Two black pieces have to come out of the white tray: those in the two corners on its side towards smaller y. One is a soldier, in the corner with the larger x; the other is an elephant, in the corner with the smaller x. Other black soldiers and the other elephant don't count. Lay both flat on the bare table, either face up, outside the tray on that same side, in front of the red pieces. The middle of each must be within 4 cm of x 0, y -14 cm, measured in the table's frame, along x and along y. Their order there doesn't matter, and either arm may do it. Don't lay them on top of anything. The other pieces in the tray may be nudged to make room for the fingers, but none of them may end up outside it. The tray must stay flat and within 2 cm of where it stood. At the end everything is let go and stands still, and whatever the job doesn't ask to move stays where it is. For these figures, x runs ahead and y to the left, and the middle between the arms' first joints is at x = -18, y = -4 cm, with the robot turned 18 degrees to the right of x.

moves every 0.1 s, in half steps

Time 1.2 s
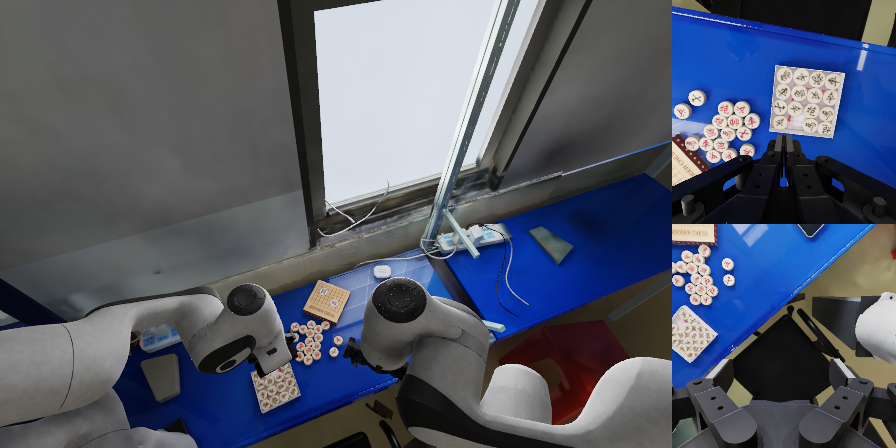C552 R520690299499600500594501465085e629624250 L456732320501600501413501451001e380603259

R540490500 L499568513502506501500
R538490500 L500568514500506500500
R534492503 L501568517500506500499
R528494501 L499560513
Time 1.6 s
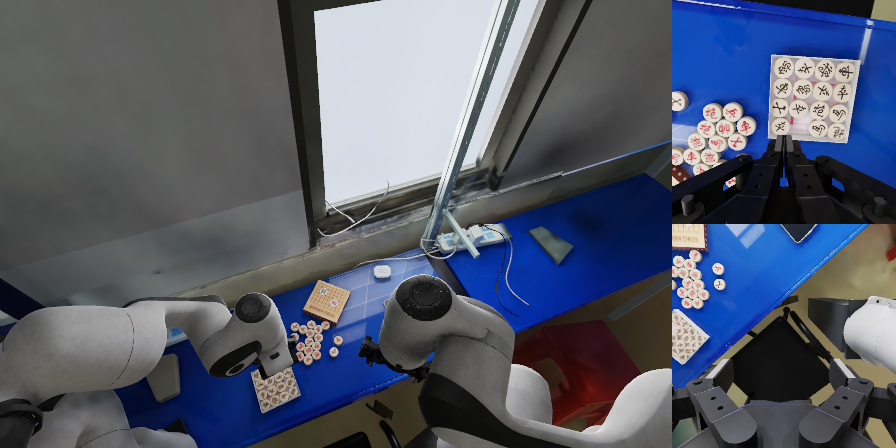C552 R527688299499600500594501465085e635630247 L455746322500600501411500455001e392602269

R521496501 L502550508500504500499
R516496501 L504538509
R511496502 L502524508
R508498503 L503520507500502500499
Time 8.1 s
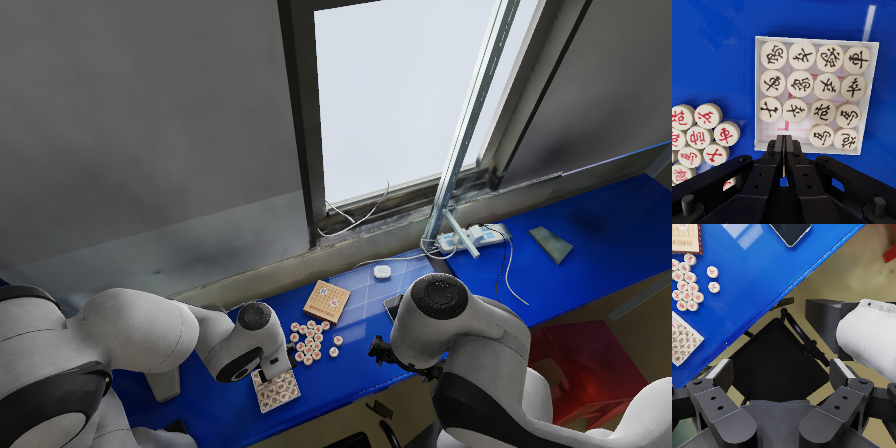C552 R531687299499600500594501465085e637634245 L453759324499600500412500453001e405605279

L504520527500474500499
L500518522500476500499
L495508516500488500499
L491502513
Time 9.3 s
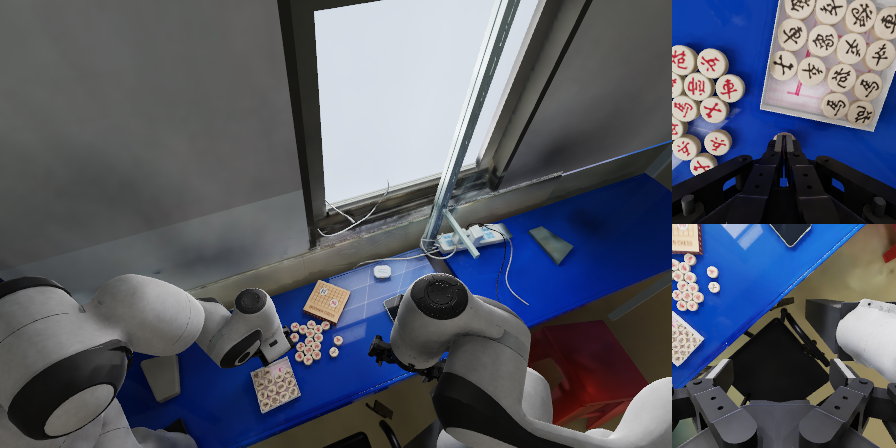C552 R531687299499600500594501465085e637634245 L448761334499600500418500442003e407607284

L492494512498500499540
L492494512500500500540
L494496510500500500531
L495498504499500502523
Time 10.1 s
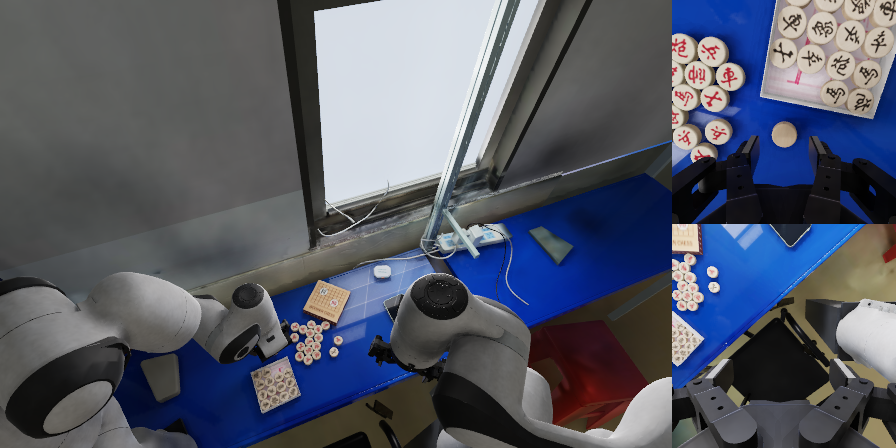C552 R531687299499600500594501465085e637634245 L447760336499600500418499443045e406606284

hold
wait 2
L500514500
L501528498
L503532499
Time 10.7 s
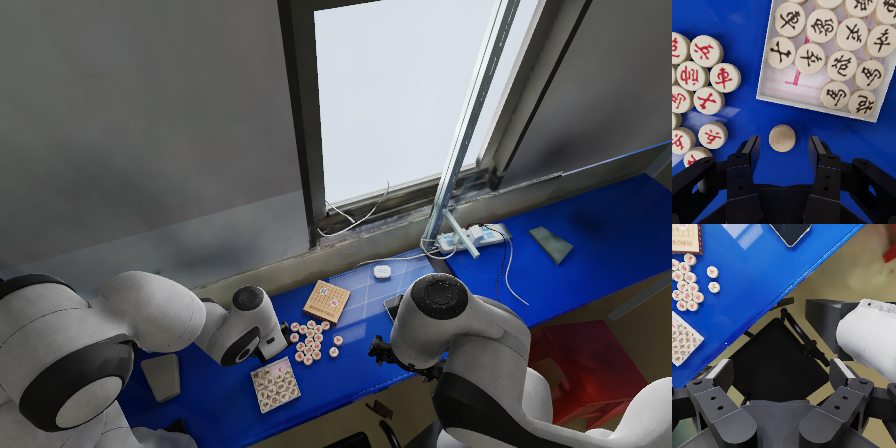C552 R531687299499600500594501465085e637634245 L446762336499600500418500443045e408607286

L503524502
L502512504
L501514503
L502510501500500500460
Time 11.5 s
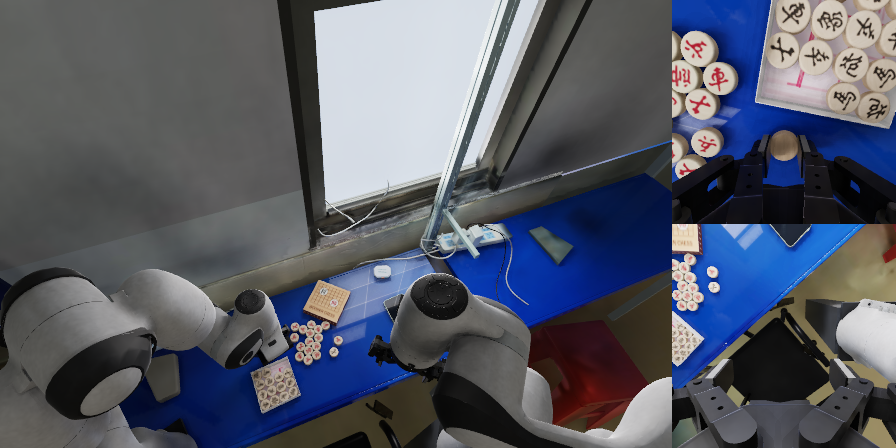C552 R531687299499600500594501465085e637634245 L447767336500600500418500443024e412609289

L500502500500500500476
L500488500500500500476
L500476500
L500456500
L498450499
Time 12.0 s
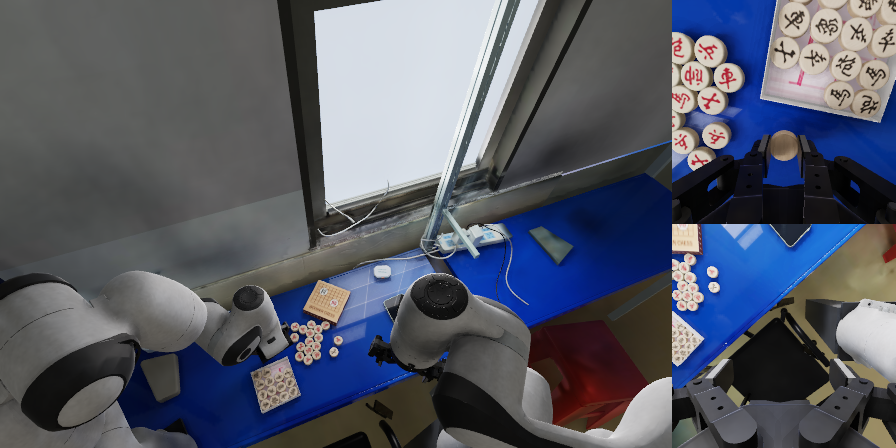C552 R531687299499600500594501465085e637634245 L447761336500600500418500443024e408607286

L498470499
L497492498
L499506497
hold
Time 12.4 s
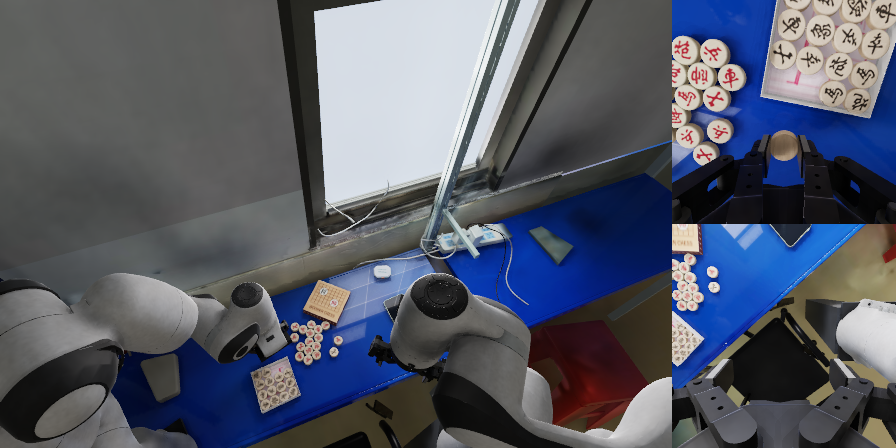C552 R531687299499600500594501465085e637634245 L447759336500600500418500443024e405606283

hold
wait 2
L524500492500514500490
L551500483500528500490
L570500476499528502490
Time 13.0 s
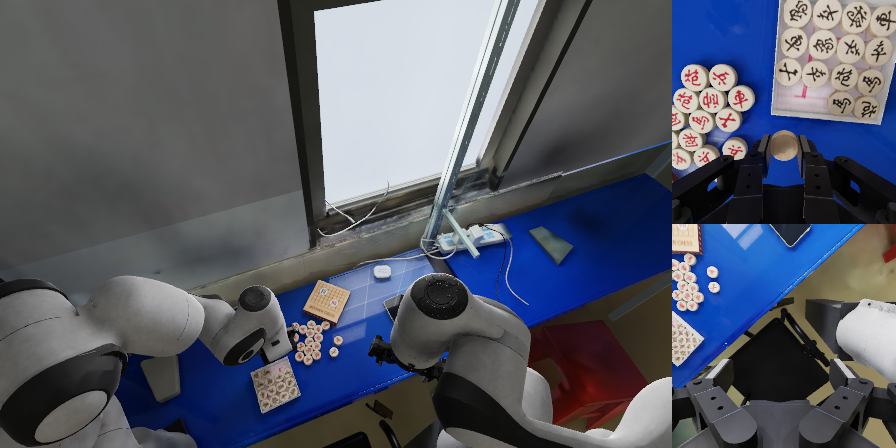C552 R531687299499600500594501465085e637634245 L452758334500600501412500452024e407606283

L567502477499524502490
L562500480499522502490
L563500479500520500490
L566500478500522500490
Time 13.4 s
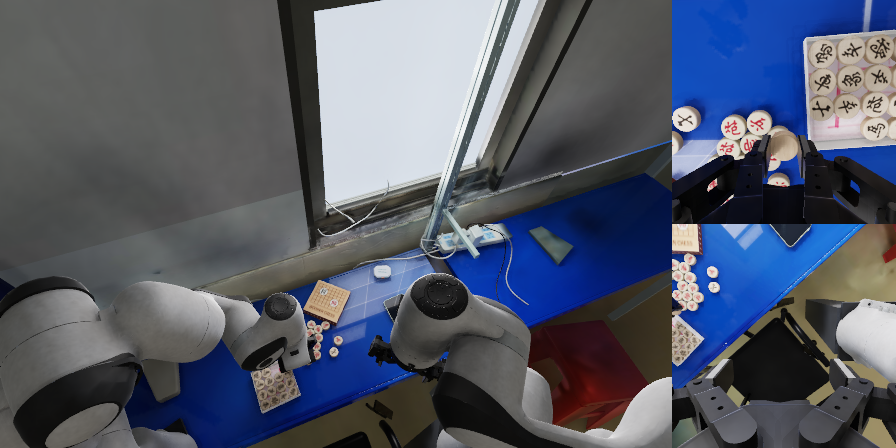C552 R531687299499600500594501465085e637634245 L468759329500600501405500470024e413608283

L563500479498522499490
L562502478497520501490
L565500480499522502490
L567500477499522502490
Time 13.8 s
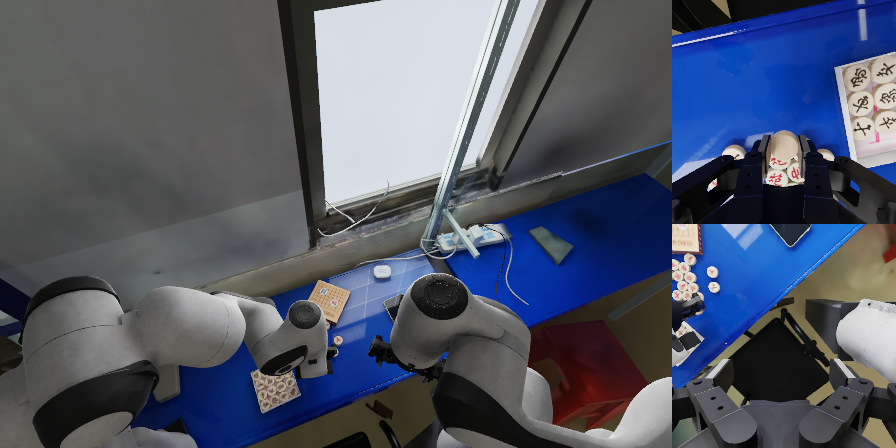C552 R531687299499600500594501465085e637634245 L480759325500600501401500484024e418610283

L561504479499522502490
L549506484500524500490
L541506488500520500490
L521502492500510500490
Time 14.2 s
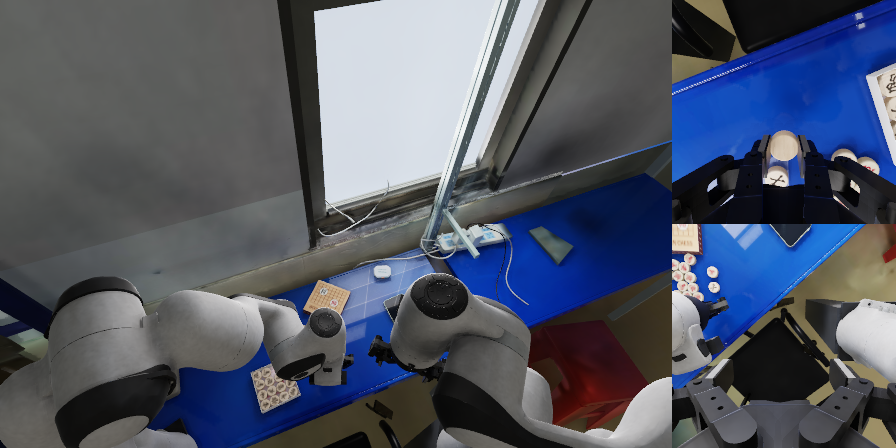C552 R531687299499600500594501465085e637634245 L491760320500600501400500501024e423613285

L513512499499512502490
L508520498499518502490
L514522497498518499490
L512514496499514497490
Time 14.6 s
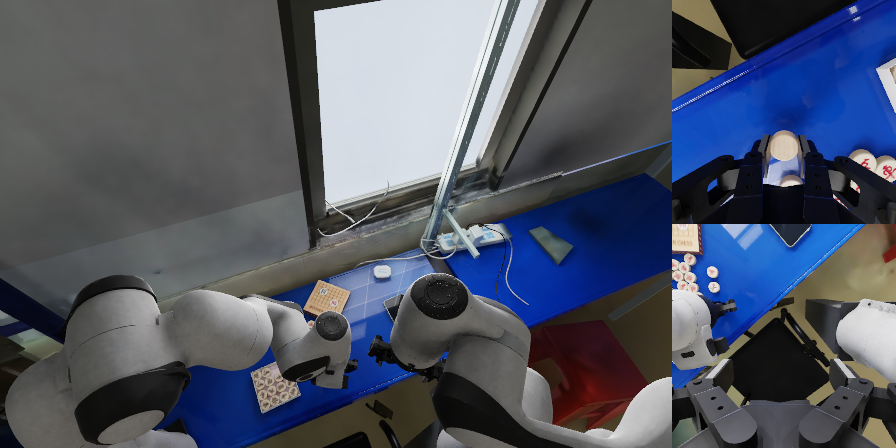C552 R531687299499600500594501465085e637634245 L493763320499600500401499512024e426615286

L504510500500514500490
L502512501500516500490
L503514499500518500490
L503512499500516500490
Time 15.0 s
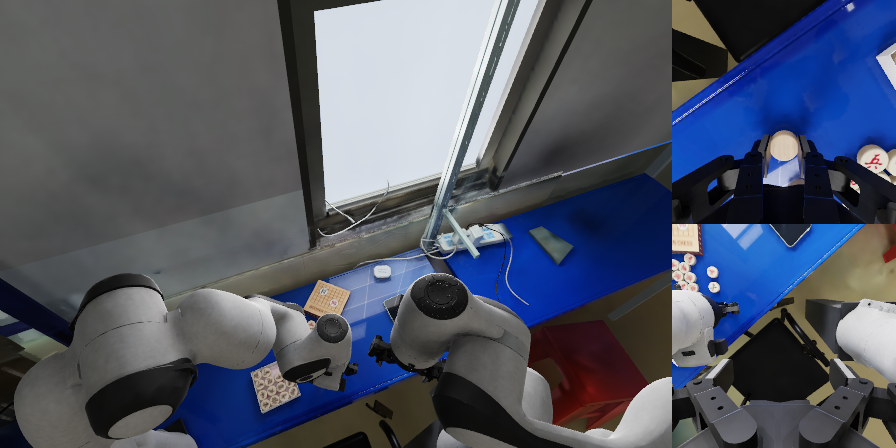C552 R531687299499600500594501465085e637634245 L494766320499600501403499525024e428616288

L500508500500506500490
L502506501
L502504501498500499514
L500502500500502500514
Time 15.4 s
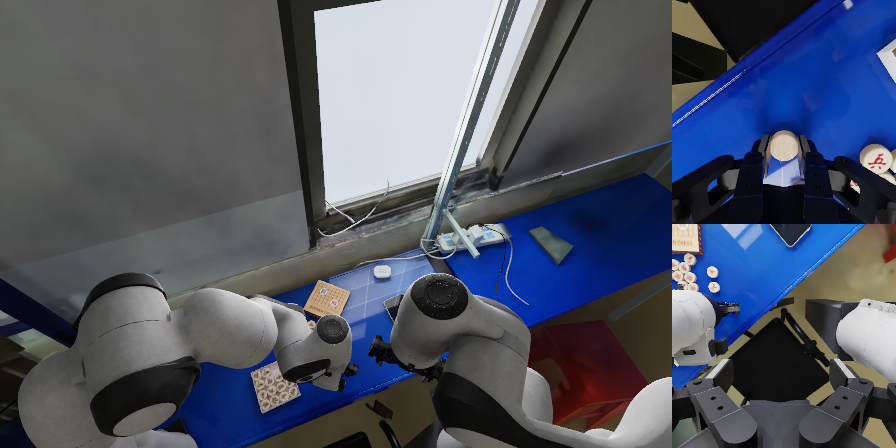C552 R531687299499600500594501465085e637634245 L494767320500600501404499527027e429617288

L500502500500500500514
L501502498500500500507
hold
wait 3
L500486500
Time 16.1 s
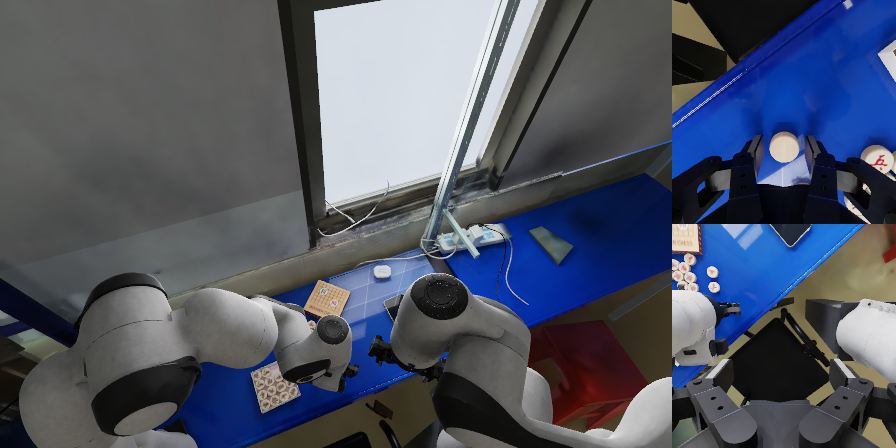C552 R531687299499600500594501465085e637634245 L494767320500600501404499527038e428616288

L500472500
L494462498500514500500
L486464496499528502500
L465478492497532501462
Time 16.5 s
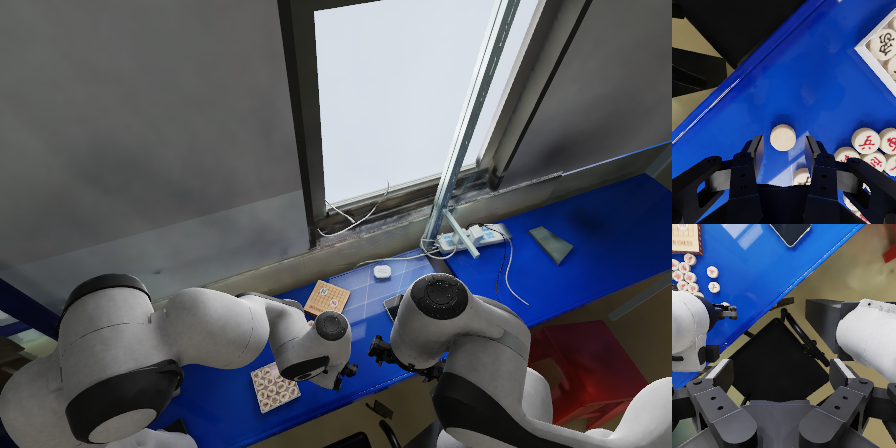C552 R531687299499600500594501465085e637634245 L493760320500600501408499540036e424613286

L450484489498532499462
L440492486500532500466
L443496485500532500475
L448500485500532500484
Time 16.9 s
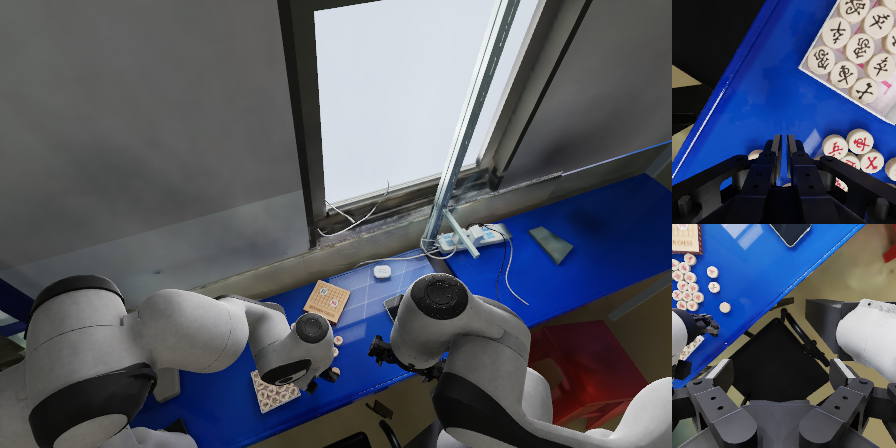C552 R531687299499600500594501465085e637634245 L481759317499600501421499562004e417610283

L445500489499532497494
L442500487501532498500
L449500487500530500500
L470498491500518500500
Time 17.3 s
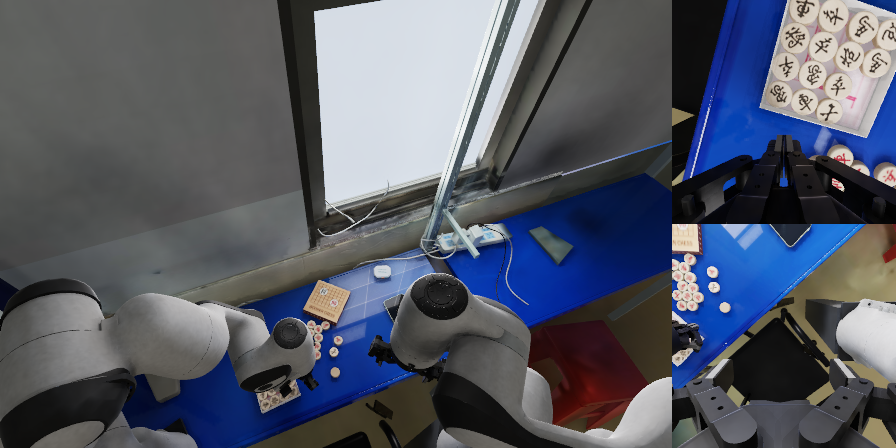C552 R531687299499600500594501465085e637634245 L471760315500600501437499577001e412607281

L474498496500514500499
L473498494500518500499
L469500492500516500499
L475498494499512497499
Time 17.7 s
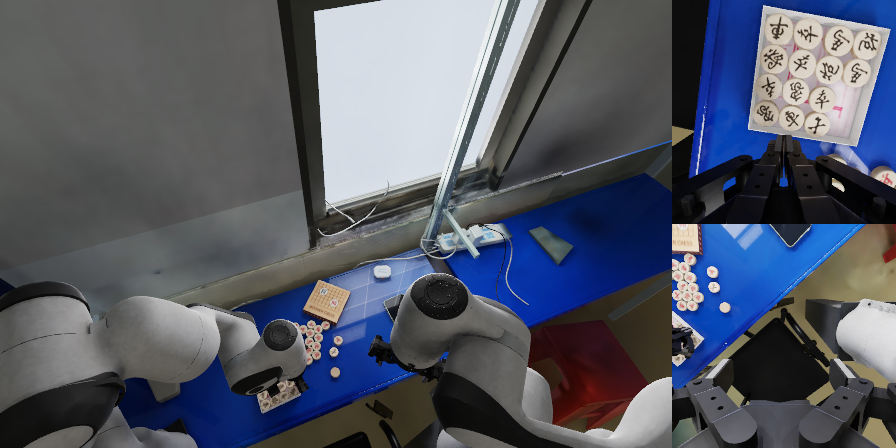C552 R531687299499600500594501465085e637634245 L466760314500600501446499584001e410606279

L486498496498508499499
L488498497500508500499
L488498497500512500499
L483498494500514500499
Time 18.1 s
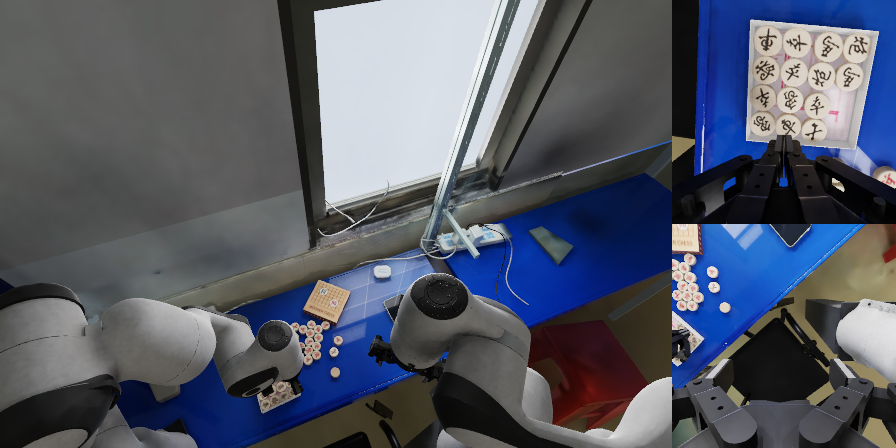C552 R531687299499600500594501465085e637634245 L464760314500600500452500588001e409606279

L482498495500514500499
L486498496500512500499
L492500497
L496498500
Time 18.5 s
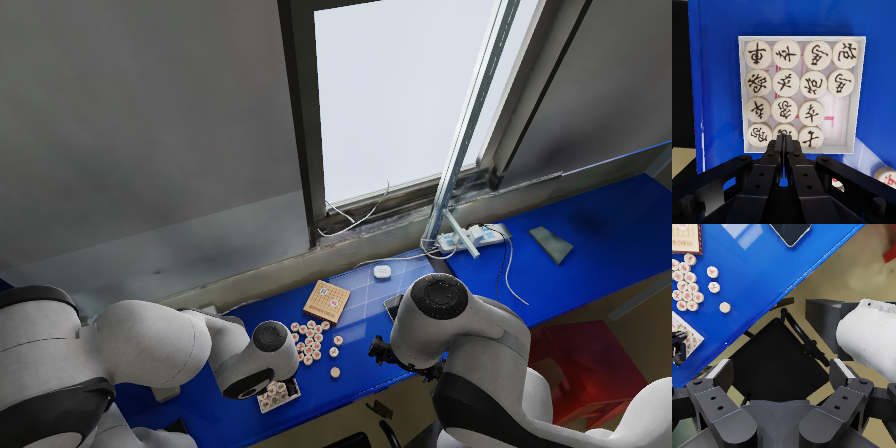C552 R531687299499600500594501465085e637634245 L461760313500600500460500591001e408605278

hold
hold
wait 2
L497510498
L496522500
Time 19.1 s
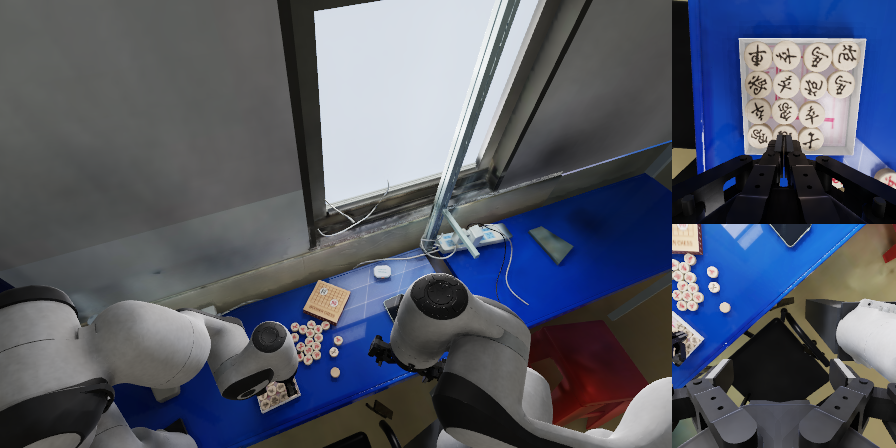C552 R531687299499600500594501465085e637634245 L461761313500600500460500591001e408605278

L497524501
L501518503
L503508502
L502508501
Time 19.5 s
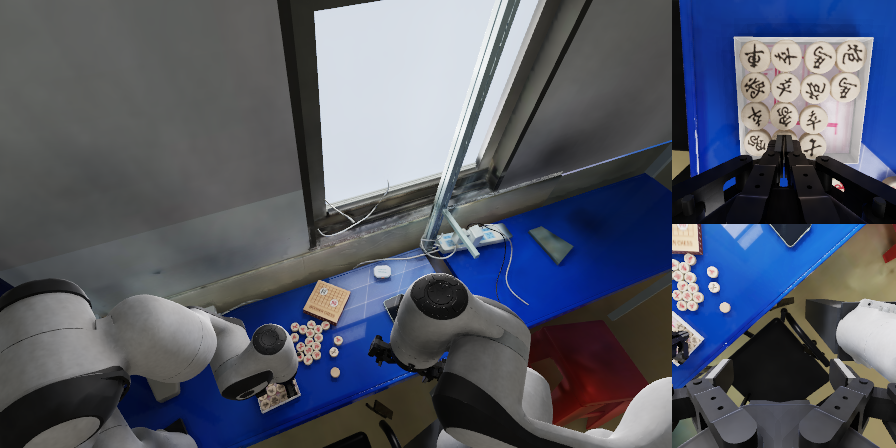C552 R531687299499600500594501465085e637634245 L461764313500600500460500591001e410607281

L502510501
L502508501
L500506507
L497506512
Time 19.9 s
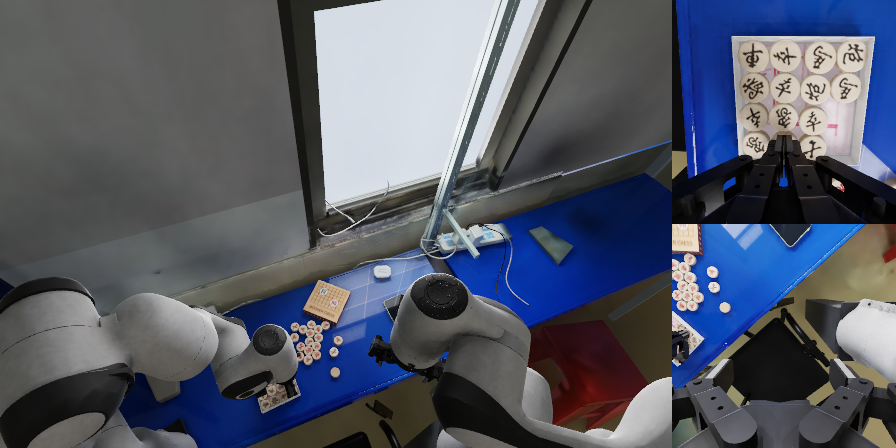C552 R531687299499600500594501465085e637634245 L461764314500600500459500591001e411607282

L492506523
L489506529
L486506529
L487506525
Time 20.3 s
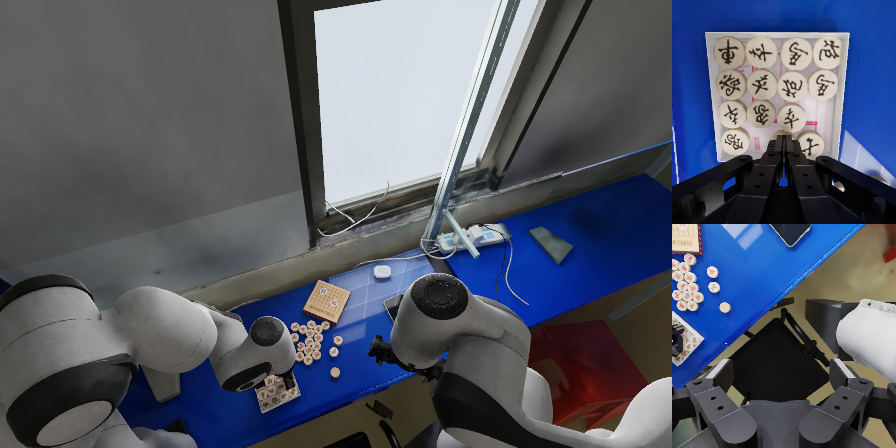C552 R531687299499600500594501465085e637634245 L459764319501600501459500591001e411607284

L489506517
L492506512
L497498505
L496492502
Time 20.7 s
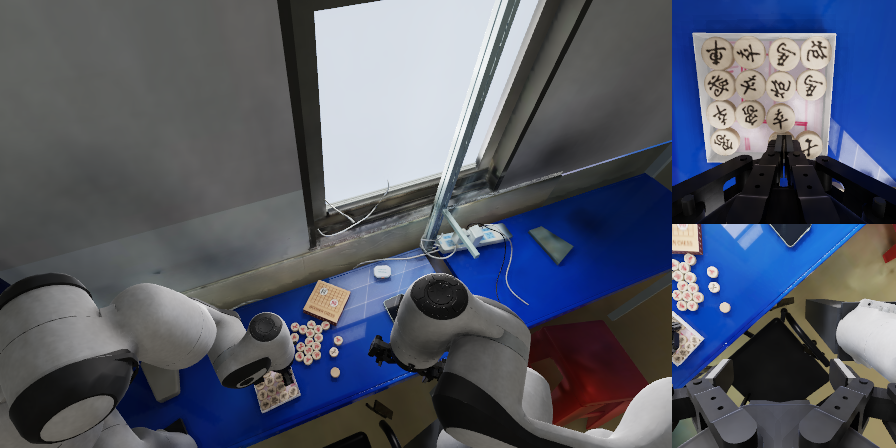C552 R531687299499600500594501465085e637634245 L458764321501600501459500591001e410608284

L510490478
L522492450
L530496431
L525496442
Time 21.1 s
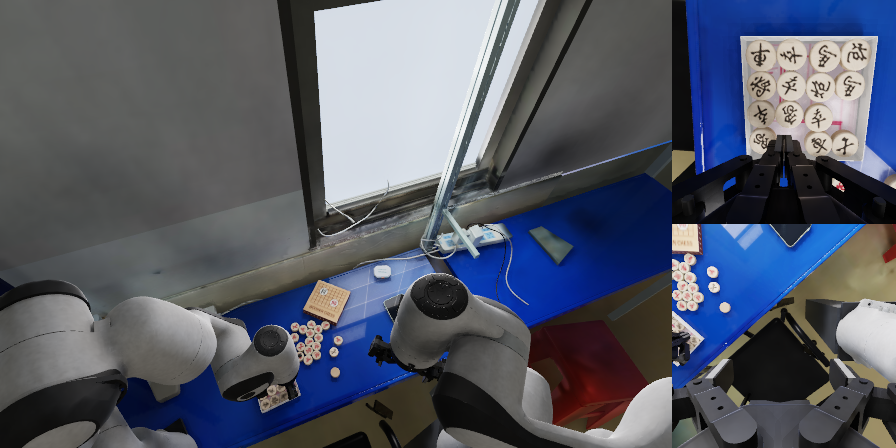C552 R531687299499600500594501465085e637634245 L462763311500600500460500592001e410606280

L514498471
L506504487
L502510494
L503512495
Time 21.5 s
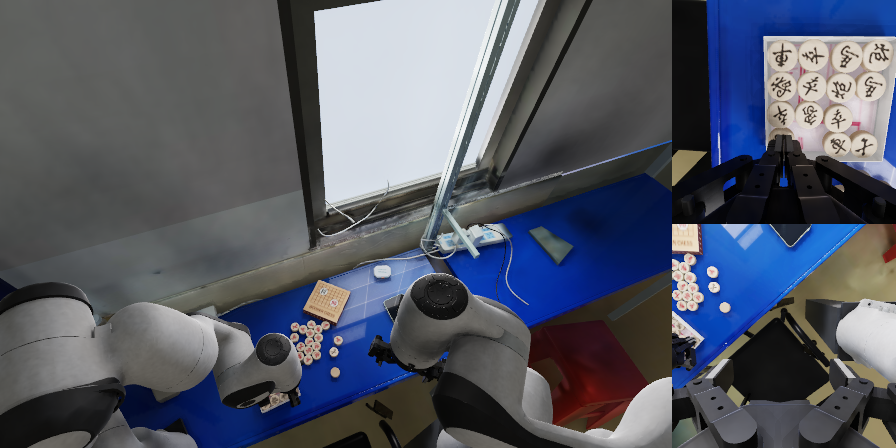C552 R531687299499600500594501465085e637634245 L463763308500600500460500591001e411606279

L504510498
L502508501
L502508501
L498506506
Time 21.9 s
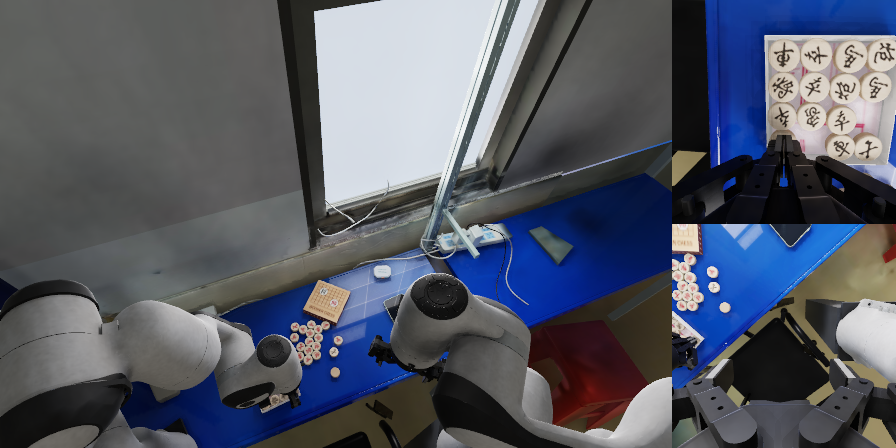C552 R531687299499600500594501465085e637634245 L463764307500600500460500591001e412607281

L496506514
L490506522
L489506524
L490506515
